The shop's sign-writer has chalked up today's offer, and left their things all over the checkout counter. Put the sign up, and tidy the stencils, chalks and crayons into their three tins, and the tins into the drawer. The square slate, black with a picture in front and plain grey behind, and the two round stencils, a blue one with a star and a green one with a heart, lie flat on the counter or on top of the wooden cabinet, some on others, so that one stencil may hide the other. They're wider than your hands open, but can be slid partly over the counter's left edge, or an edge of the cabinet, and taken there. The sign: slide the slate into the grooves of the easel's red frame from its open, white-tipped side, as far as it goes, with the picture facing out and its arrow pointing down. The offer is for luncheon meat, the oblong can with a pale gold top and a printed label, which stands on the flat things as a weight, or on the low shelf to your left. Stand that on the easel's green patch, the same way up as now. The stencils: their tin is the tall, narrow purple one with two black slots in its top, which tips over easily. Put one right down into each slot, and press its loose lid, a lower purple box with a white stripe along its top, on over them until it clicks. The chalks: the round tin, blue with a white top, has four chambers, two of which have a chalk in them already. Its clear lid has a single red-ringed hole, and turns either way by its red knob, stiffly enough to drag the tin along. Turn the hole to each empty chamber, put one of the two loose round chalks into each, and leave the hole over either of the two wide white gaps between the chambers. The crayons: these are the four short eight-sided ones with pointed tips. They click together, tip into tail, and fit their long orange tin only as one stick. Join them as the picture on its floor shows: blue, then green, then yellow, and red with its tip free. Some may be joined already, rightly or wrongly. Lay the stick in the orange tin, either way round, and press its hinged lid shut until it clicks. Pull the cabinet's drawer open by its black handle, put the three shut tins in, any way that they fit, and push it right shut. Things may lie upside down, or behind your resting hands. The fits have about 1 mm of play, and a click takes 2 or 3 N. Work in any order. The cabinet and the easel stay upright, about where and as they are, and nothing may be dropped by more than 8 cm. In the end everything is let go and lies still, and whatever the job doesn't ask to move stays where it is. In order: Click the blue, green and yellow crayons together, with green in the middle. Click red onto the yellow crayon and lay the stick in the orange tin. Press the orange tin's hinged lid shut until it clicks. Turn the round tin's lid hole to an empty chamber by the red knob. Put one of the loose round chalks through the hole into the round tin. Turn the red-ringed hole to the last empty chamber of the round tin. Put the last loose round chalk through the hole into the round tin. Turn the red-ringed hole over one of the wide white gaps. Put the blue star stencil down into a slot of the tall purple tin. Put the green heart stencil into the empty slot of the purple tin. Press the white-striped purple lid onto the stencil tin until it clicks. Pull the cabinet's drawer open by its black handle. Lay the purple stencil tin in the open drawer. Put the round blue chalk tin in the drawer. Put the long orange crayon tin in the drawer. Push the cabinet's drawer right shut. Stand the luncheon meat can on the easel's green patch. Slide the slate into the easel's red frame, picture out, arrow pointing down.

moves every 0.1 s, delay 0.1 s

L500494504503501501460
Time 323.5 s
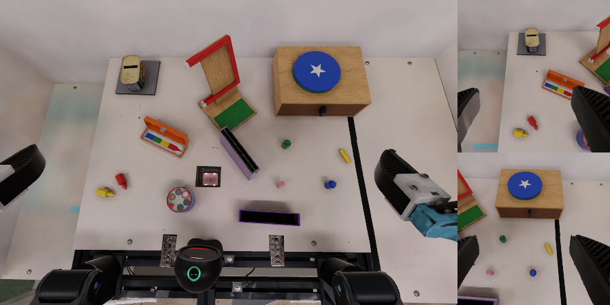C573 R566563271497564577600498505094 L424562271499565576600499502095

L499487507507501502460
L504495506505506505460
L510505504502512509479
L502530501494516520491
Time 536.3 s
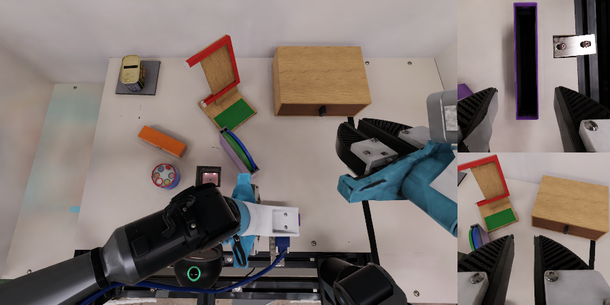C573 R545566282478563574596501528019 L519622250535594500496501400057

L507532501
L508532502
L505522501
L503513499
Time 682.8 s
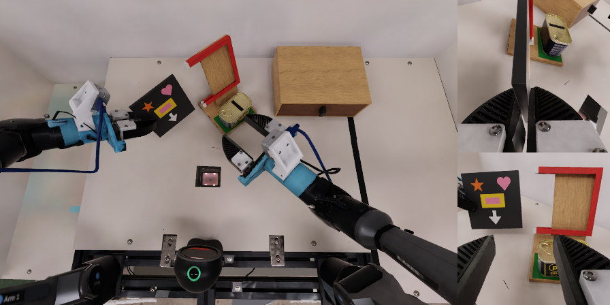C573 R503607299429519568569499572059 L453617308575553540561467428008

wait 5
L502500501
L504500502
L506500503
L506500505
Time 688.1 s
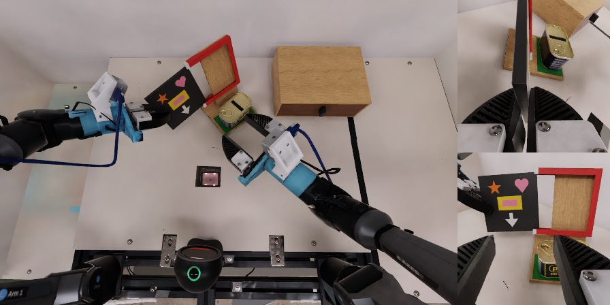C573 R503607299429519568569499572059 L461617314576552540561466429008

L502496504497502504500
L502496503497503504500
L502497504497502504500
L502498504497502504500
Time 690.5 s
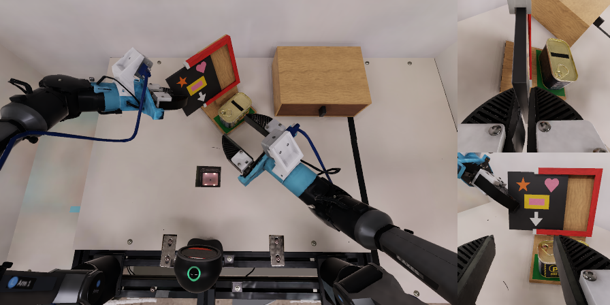C573 R503607299429519568569499572059 L472615324574557535560465428008

L506500505
L506500505
L506500505
L505500505
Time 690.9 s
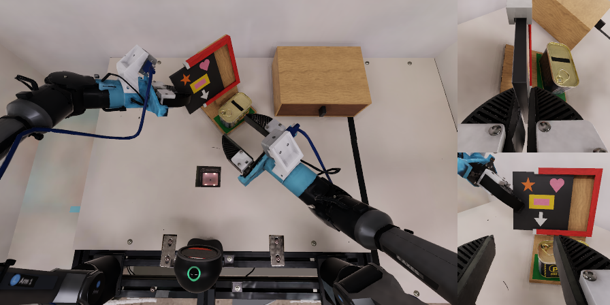C573 R503607299429519568569499572059 L474615326574557535560465428008

L506499505
L506499505
L505500505
L506500505
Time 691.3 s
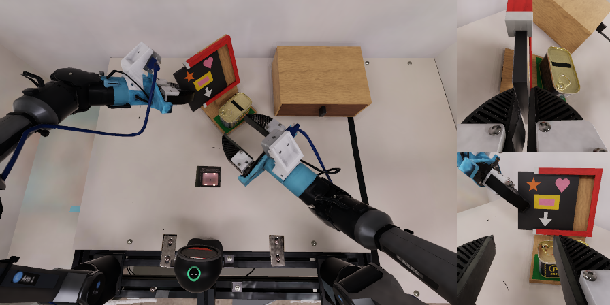C573 R503607299429519568569499572059 L477615328574557535560465428008

L506500505
L505500505
L505500505
L506500505
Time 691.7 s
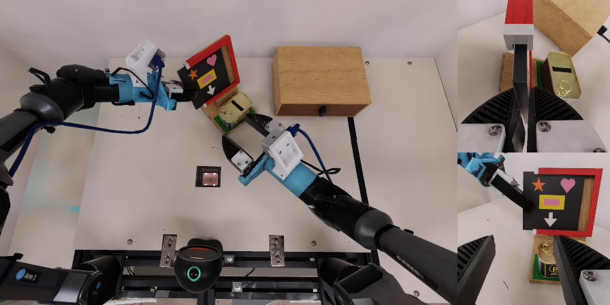C573 R503607299429519568569499572059 L478615329574557535560465428008

L505500505
L505499505
L505499505
L505499505
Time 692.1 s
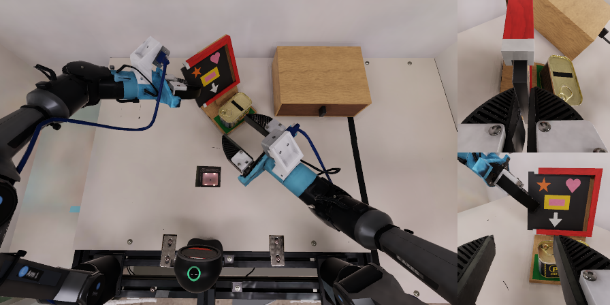C573 R503607299429519568569499572059 L481615331574557534560465428008

L506499505
L506499505
L505499505
L503499503
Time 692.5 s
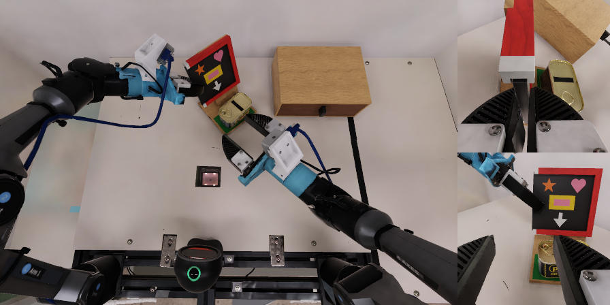C573 R503607299429519568569499572059 L483615333574558534560465429008

L501499502
hold
hold
hold
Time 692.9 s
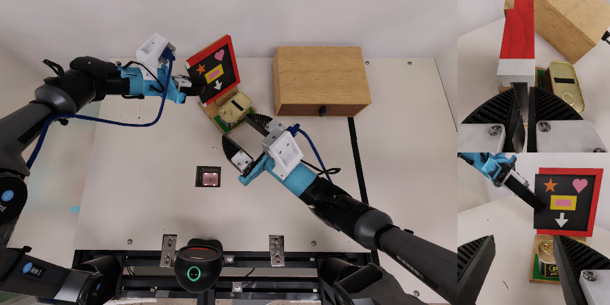C573 R503607299429519568569499572059 L483616333574558534561465428008

hold
hold
hold
hold
L501499500501500500523
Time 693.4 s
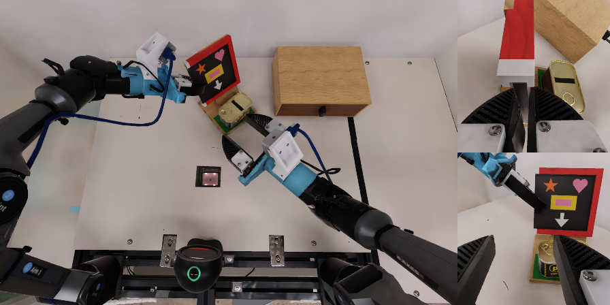C573 R503607299429519568569499572059 L483616333574558534561466428008

L501499500501500499523
L500500500501500499514
L497500501
L496501500
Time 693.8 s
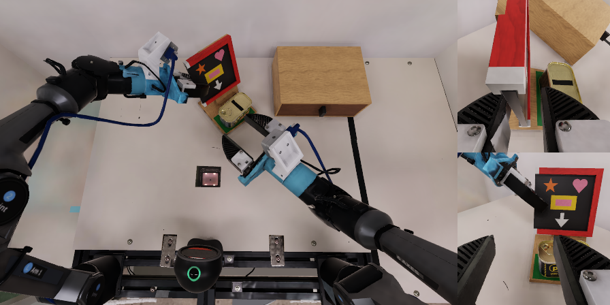C573 R503607299429519568569499572059 L484615333574557534560466427030

L496502500
L497502500
L498501499
hold
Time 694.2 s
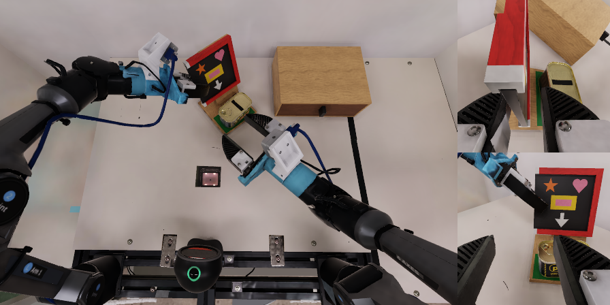C573 R503607299429519568569499572059 L484615333574557534560466427030

L489497493
L479493488
L471489483
L470486479
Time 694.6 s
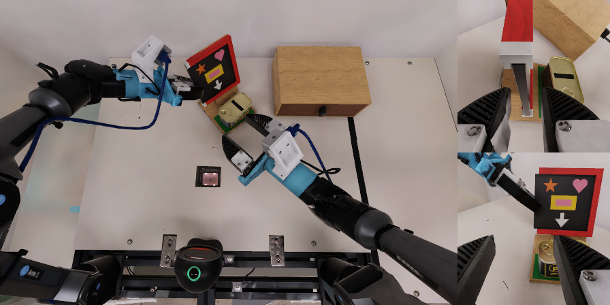C573 R503607299429519568569499572059 L478614331574558536561466429030

L470486477500502501500
L471487476
L470489475
L470490475
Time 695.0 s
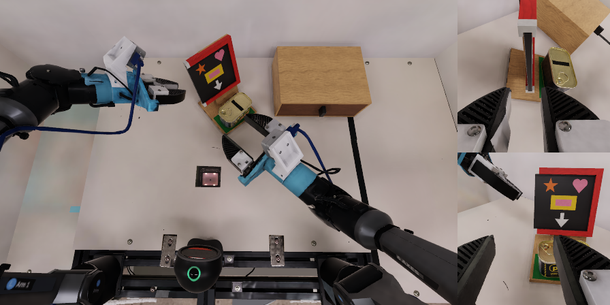C573 R503607299429519568569499572059 L468609325574557536562466429030

L481494482
L492497488
L500500493
L502501493
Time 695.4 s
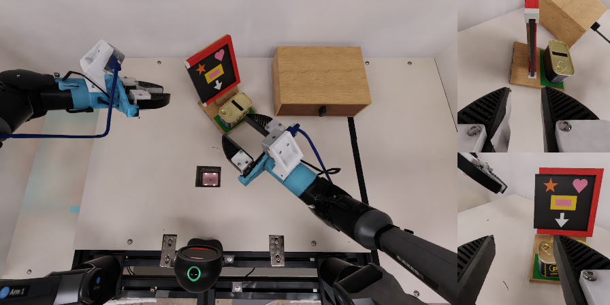C573 R503607299429519568569499572059 L462608322573557537562466429030

L502501494
L502501494
L502500496
L501500497
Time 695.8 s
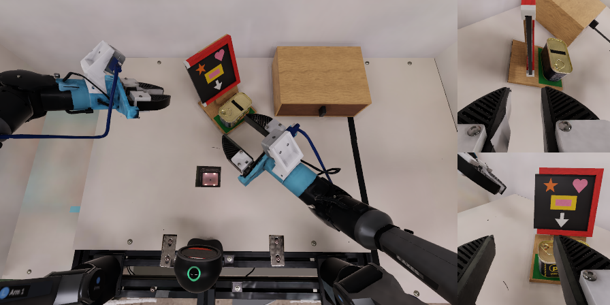C573 R503607299429519568569499572059 L462608321574558535561466428030

hold
hold
hold
hold
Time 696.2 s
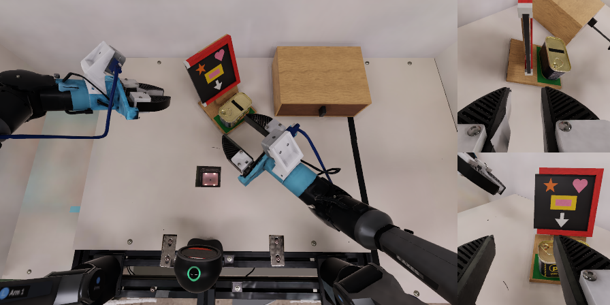C573 R503607299429519568569499572059 L462608320574558535561466428030

hold
hold
hold
hold
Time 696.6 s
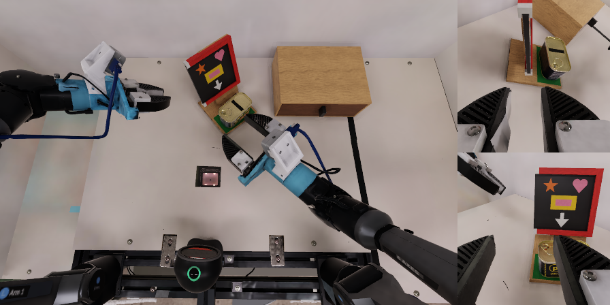C573 R503607299429519568569499572059 L462608320574558535560466428030

hold
hold
hold
hold
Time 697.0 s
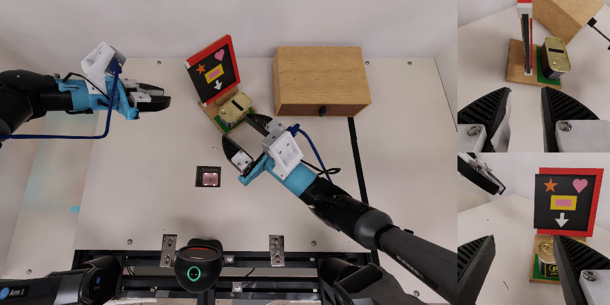C573 R503607299429519568569499572059 L462608320574558535560466428030

hold
hold
hold
hold
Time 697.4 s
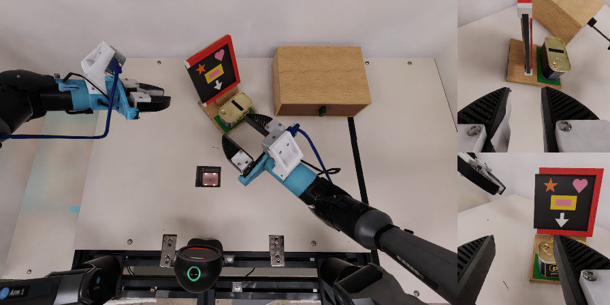C573 R503607299429519568569499572059 L462608320574558535560466428030

done
